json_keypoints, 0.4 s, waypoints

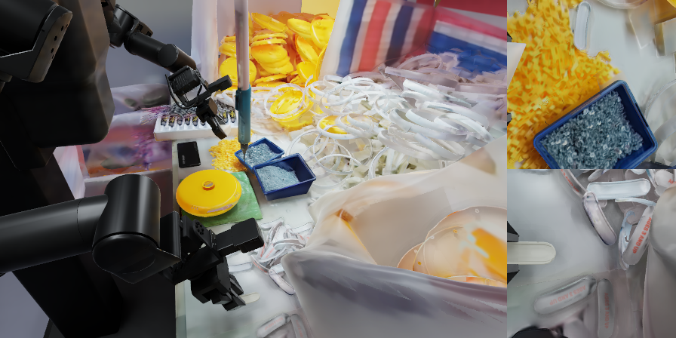R 263 -384 49, 44 -3 -90, -5 -100 1, 19. L 332 234 86, 50 -10 -86, -20 -98 0, 58. Camera 226 -718 613, 18 79 -59, 97 -23 -1
{"right": {"points": [210.4, -380.3, 156.3, 264.0, -364.2, 48.4, 262.0, -403.3, 48.7]}, "left": {"points": [272.0, 245.7, 189.5, 324.2, 195.5, 86.2, 339.6, 272.2, 86.3]}}

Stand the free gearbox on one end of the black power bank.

{"right": {"points": [212.8, -393.1, 134.6, 265.3, -383.3, 26.2, 263.3, -411.4, 26.4]}, "left": {"points": [219.5, 238.0, 184.5, 268.4, 191.0, 80.6, 286.7, 251.2, 81.0]}}
